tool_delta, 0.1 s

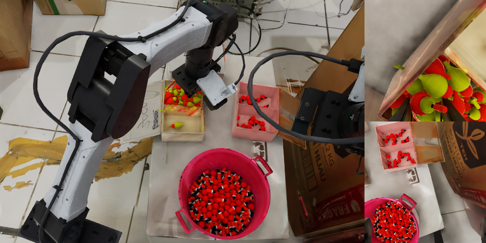R 251 415 198, 13 91 40, 94 1 -33, 98. L 53 654 411, -2 100 -2, -75 -3 -66, 27. Camera 713, 3 90 44, 100 -4 0

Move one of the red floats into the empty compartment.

R500500500 L500497499503500500497
